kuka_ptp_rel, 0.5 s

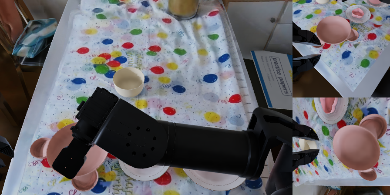R joints -62 -53 78 -140 55 24 86, 410 -93 136, 55 9 -83, 40 84 36, 23. L joints -26 66 -31 -150 -17 19 -82, 298 124 143, 15 -36 -92, -63 68 -37, 23. Camera 16 -203 699, 64 0 -77, 0 -100 0

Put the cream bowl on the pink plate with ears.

R: PTP_REL {A1 0.25, A2 0.07, A3 0.24, A4 -0.15, A5 0.26, A6 0.13, A7 0.10}
R: GRIP(23.7)
L: PTP_REL {A1 0.06, A2 -0.40, A3 -0.35, A4 0.15, A5 -0.33, A6 -0.02, A7 -0.13}
L: GRIP(23.9)
